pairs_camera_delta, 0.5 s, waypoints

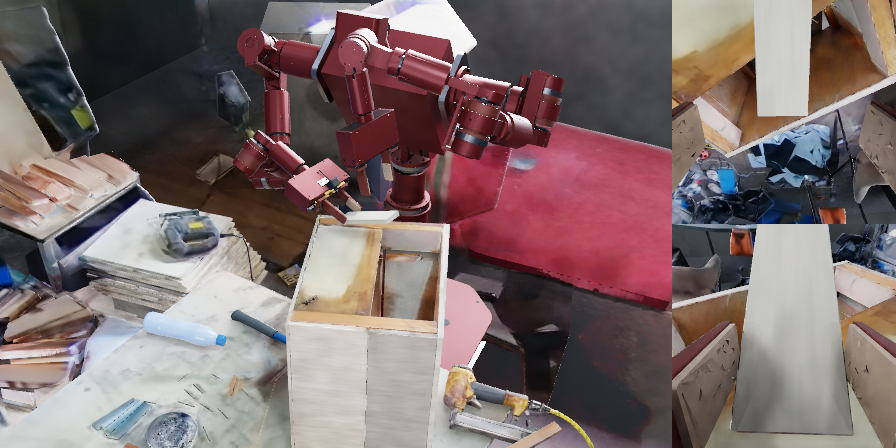R 30 -26 1754, 71 63 -31, -65 43 -63, 45. L 88 -90 1647, 19 89 41, 66 -42 62, 74. Camera 1450, 0 -83 -56

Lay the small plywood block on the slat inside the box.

R: position x=-1 y=-1 z=-2 rotation rx=+0.1 ry=+0.7 rz=+0.5 grip=-45 | L: position x=+3 y=+19 z=+8 rotation rx=-0.2 ry=+0.1 rz=+0.3 grip=+1
